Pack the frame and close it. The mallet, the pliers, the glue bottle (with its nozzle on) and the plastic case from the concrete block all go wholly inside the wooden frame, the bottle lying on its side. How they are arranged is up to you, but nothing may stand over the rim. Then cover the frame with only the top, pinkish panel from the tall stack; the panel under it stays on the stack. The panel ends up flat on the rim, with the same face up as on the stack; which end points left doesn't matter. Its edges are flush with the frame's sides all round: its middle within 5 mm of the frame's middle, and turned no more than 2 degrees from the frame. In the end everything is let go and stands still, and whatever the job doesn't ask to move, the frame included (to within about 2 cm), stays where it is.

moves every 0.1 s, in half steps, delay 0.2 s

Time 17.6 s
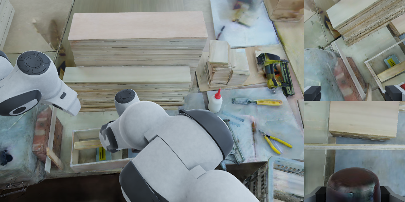C556 R485739364508600500599492513054e512605288 L415673364477595523587531461077e395550270

R498542502 L485462511505514509500
R498536502 L489468509503512506500
R498520502 L494484503502506504500
R496516502 L494486501502504502500
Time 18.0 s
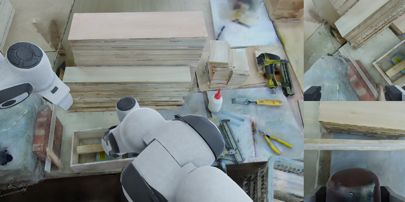C556 R484750365508600500599492513054e512615291 L412664368475592529580537453077e389550265

R498514500 L494486501502506504500
R500520498 L494484501502506504500
R500520500 L494486501502504502500
R498510502 L498492500
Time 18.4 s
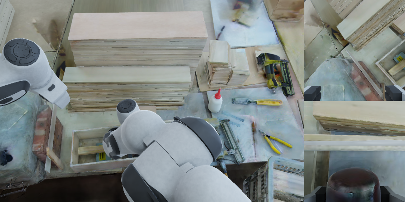C556 R484753365508600500599492513054e512618292 L411661369474591531577540450077e387550263

R498510502 L498496500
R498512500
R498516500
R498510500500502502521
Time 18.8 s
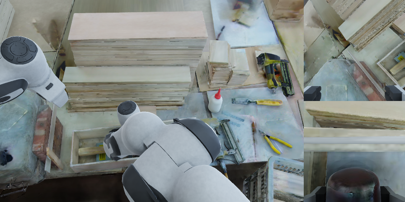C556 R484756365507600501599492513054e512620292 L410659369474591532576540449077e386550262

R498502500502502502521
R500498500502500500520
hold
R503504494
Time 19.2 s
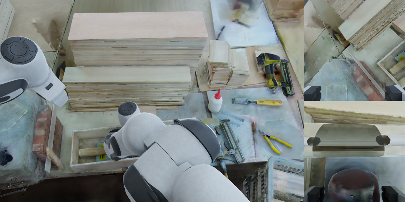C556 R484757365507600501599493512072e512622293 L410659369474591532576540449077e386550262

R502502498
hold
hold
hold
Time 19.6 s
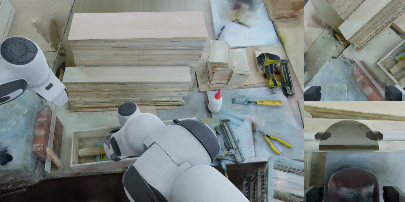C556 R484757365507600501599493513073e512622292 L410659369474591532576540449077e386550262

hold
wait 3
R500474500500500502500
R500448500500500504500
R500412498497500506500
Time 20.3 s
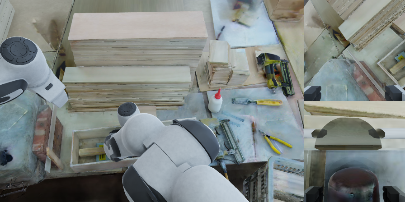C556 R484757365507600501599493513073e512620292 L410659369474591532576540449077e386550262

R500398496497500506500
R511394495497500508500
R521398494497498506500
R555420493497494506500
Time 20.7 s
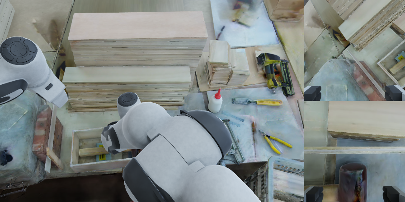C556 R484740366504600501599496512073e514607290 L410659369474591532576540449077e386550262

R577438496498490504500
R587472496498490502500
R574490499500490502500
R562500498500492502500
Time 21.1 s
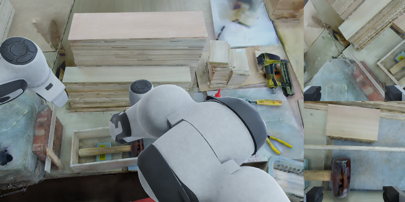C556 R496724365501600500599499516073e522591289 L410659369474591532576540449077e386550262

R564500498500492502500
R568494499500492500500
R568496499500492500500
R567498497500490500500
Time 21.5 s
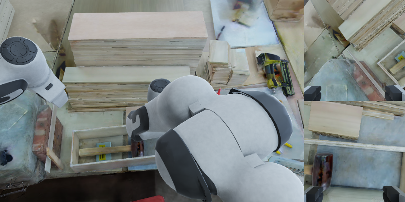C556 R510724365500600500598500522073e530588291 L410659369474591532576540449077e386550262

R566498499500490502500
R568498501500492502500
R568498499500492502500
R566498499500492500500
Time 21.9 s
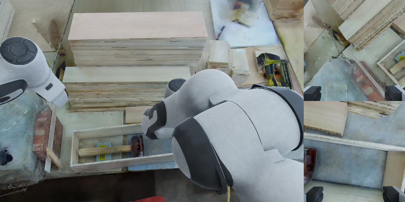C556 R525723365500600500596500528073e537585292 L410659369474591532576540449077e386550262

R564498498500492500500
R566498501500490502500
R568498501500490502500
R568498501500492502500
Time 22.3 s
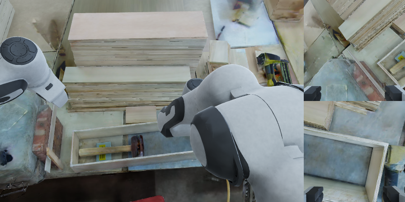C556 R539723365501600500594499533073e545584294 L410659369474591532576540449077e386550262

R566498499500492500500
R564498498500490500500
R566498499500490500500
R566498501500492502500
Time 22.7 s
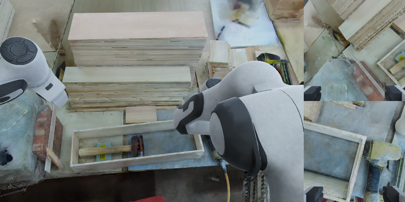C556 R554723366500600500592500538073e553583295 L410659369474591532576540449077e386550262

R566498501500492502500
R566498501500492502500
R566498502500492500500
R566498502500490500500
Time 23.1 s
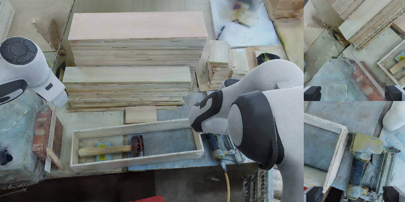C556 R569723365500600500590500543073e561583296 L410659369474591532576540449077e386550262

R566500502500490502500
R568500503500492502500
R570500503500492502500
R566500502500492500500
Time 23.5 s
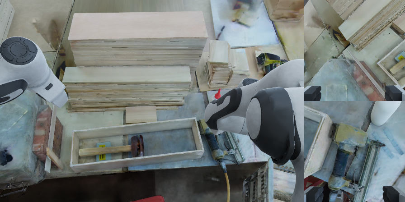C556 R583723366500600500587500549073e568583296 L410659369474591532576540449077e386550262

R564500502500492502500
R566500502500490502500
R568500503500490502500
R570500503500492500500
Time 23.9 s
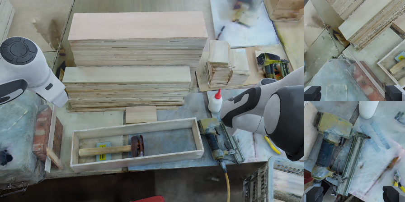C556 R598723366500600500585500553073e576584296 L410659369474591532576540449077e386550262

R566502504500492500500
R566500504500492500500
R568500503498492502500
R570500503498490502500
